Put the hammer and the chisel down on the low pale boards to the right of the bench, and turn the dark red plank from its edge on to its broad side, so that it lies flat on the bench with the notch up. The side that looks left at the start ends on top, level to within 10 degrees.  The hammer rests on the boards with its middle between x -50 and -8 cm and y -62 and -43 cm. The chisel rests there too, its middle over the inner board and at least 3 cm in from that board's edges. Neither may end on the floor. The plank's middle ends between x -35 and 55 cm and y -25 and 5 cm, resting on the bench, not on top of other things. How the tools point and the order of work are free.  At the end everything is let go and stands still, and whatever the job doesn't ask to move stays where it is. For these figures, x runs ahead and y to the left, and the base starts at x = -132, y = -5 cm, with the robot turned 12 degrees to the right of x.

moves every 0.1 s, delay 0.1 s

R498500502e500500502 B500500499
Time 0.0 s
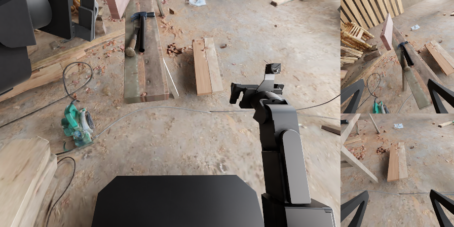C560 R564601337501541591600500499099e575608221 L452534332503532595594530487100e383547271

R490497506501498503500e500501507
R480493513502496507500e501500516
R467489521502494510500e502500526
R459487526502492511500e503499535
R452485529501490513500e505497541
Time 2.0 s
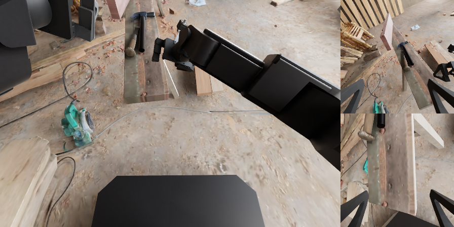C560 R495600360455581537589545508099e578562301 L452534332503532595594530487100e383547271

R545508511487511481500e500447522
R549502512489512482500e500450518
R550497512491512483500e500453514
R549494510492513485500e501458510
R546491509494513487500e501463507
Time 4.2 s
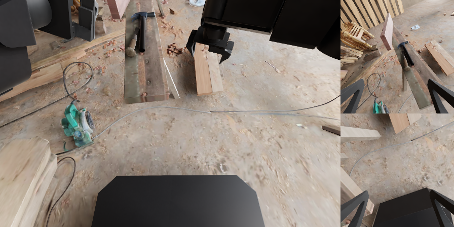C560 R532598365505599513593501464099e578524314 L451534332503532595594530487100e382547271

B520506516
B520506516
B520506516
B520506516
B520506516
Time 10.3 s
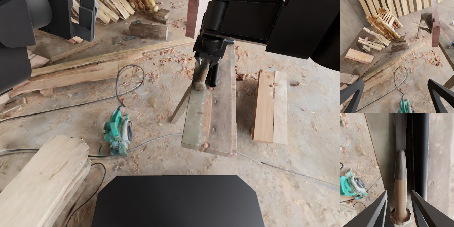C560 R534606364505599514594501465039e579530313 L453535333504532595594530486100e383548272

R499506497
R499503499
hold
hold
hold
hold
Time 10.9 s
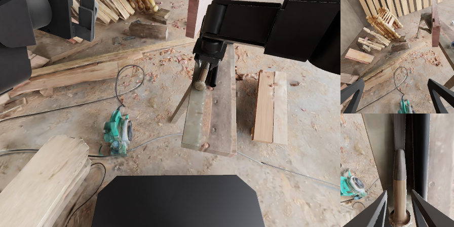C560 R534608364505599513594500465039e579532312 L453535333504532595594530486100e383548272

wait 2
R499506500
R499511500
R500515499
R501515499
R501514500
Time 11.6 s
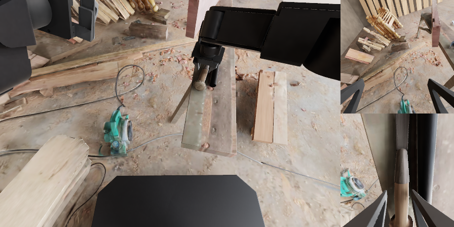C560 R533611364505599514594500465039e578534312 L453535333504532595594530486100e383548272

R500514500
R500509500
R501503500
R501499501500500500461
R500498501500500500461
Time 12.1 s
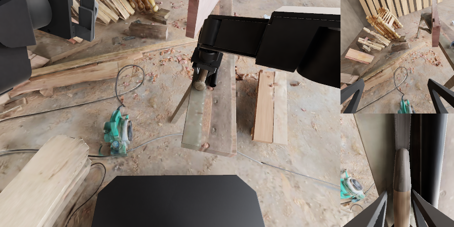C560 R533617364505599513594500465033e577537312 L453535333504532595594530486100e383548272

R501498501500500499475
R501498502500500499475
R500499502500500500475
R500487501
R500475501
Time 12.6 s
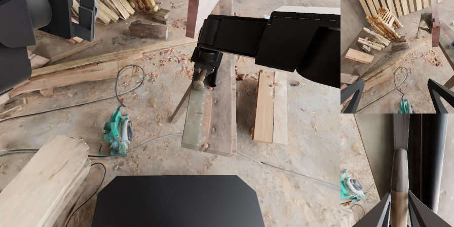C560 R533617364505599513594500465026e577536312 L453535333504532595594530486100e383548272

R505462501
R510453503
R527454498
R538458492502499499490
R542474488501497499490
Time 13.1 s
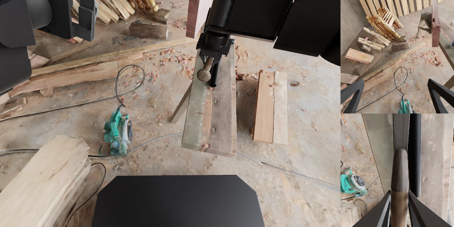C560 R536603363504599513594501465026e582528312 L453535333504532595594530486100e383548272

R539487488501495499490
R536496486500494499490e536494483
R537497485500495499490e536495481
R538499485500496500490
R538502484500496500490
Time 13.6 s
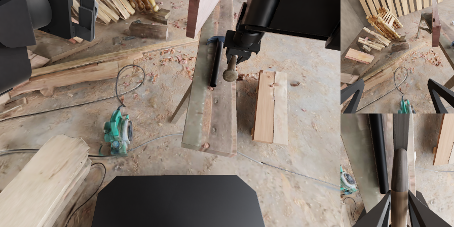C560 R556597357504599514596500471026e602522304 L453535333504532595594530486100e383548272

R524501489
R524500489500497499490
R526502487500495500490
R538503484500496499490
R531500490
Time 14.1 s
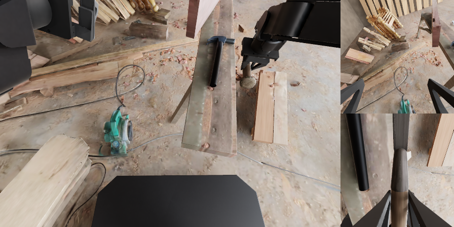C560 R567599352501599514598502478026e612521297 L453535333504532595594530486100e383548272

R525503488500498499490
R522506486500495500490
R533510479499497500490
R527508484
R522513482499499499490
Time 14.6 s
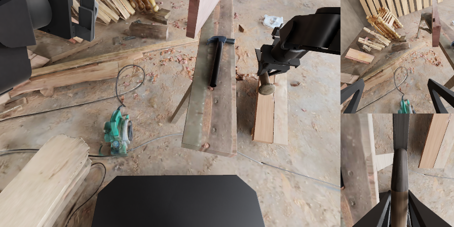C560 R583601346502599515598501482026e622520287 L453535333504532595594530486100e383548272

R518518480499496499490
R526523472498497499490
R523516479
R517517480
R514520480
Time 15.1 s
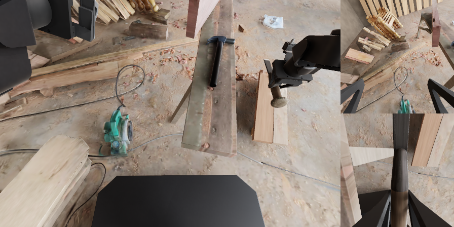C560 R592608339503599514599499485026e628522280 L452535333504532595594530486100e383548272

R518527472498498500490
R517517478
R515517480
R512521479500498501490
R516526473
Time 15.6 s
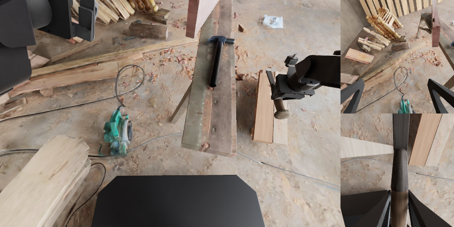C560 R598618332502599516599500488026e632525275 L452535333503532595594530486100e383548272

R516518478
R512514484
R509513487
R512514484498500499490
R513512485
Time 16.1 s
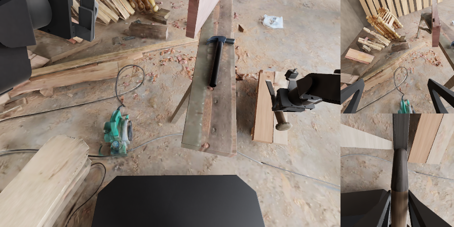C560 R601626326500599516599502490026e634528272 L452535333504532595594530486100e383548272

R512510489
R510508490
R510508490
R511507490
R511507489
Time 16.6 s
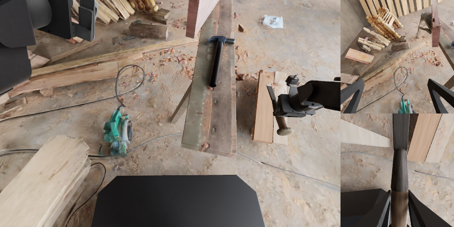C560 R603630322500599515599501490026e634529270 L452535333504532595594530486100e383548272

R511507490499500499490
R509506491
R508503493
R506502495
R506501495
